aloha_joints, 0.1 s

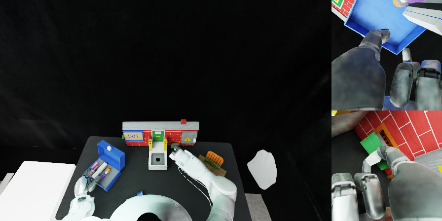R joints 68 -27 5 64 43 -51 -3, 617 -127 48, 80 51 -31, 26 16 95, 22, tips -50 -76 198, -47 -106 197, -26 -72 102, -8 -80 92, 10 -88 83. L joints -31 -53 91 108 -83 -46 -4, 376 388 121, 80 -39 -46, 48 87 10, 36, tips -47 75 194, -46 121 194, -23 77 100, -6 82 91, 13 89 80. Camera -47 -36 1183, 68 -1 -73, 2 -100 3
[-0.546, -0.923, 1.593, 1.893, -1.456, -0.795, -0.066, 0.37, -0.047, 0.075, 0.194, -0.046, 0.121, 0.194, -0.023, 0.077, 0.100, -0.006, 0.082, 0.091, 0.013, 0.089, 0.080, 1.193, -0.474, 0.084, 1.114, 0.751, -0.895, -0.048, 0.23, -0.050, -0.076, 0.198, -0.047, -0.106, 0.197, -0.026, -0.072, 0.102, -0.008, -0.080, 0.092, 0.010, -0.088, 0.083]

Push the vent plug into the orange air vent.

[-0.555, -0.916, 1.657, 1.831, -1.373, -0.683, -0.055, 0.37, -0.047, 0.075, 0.194, -0.046, 0.121, 0.194, -0.023, 0.077, 0.100, -0.006, 0.082, 0.090, 0.013, 0.089, 0.080, 1.219, -0.476, 0.036, 1.114, 0.807, -0.879, -0.024, 0.09, -0.050, -0.076, 0.198, -0.048, -0.106, 0.197, -0.026, -0.072, 0.102, -0.008, -0.080, 0.092, 0.010, -0.088, 0.083]
